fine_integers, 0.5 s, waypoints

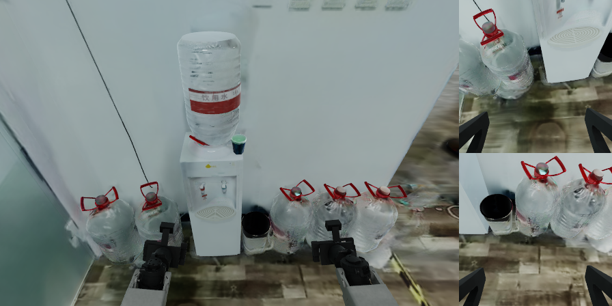R 599 -280 776, 78 -6 -62, 1 -99 11, 89. L 595 279 779, 79 6 -61, -4 -99 -15, 89. Base. Camera 155 60 1521, 80 0 -61, 0 -100 -1
59945,-27979,77583,27404,948,13261,8923,59549,27904,77893,-27095,1561,-13279,8912,0,0,0

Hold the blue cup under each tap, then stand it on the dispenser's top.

59945,-27979,77583,27404,948,13261,8923,59549,27904,77893,-27095,1561,-13279,8912,1156,851,0
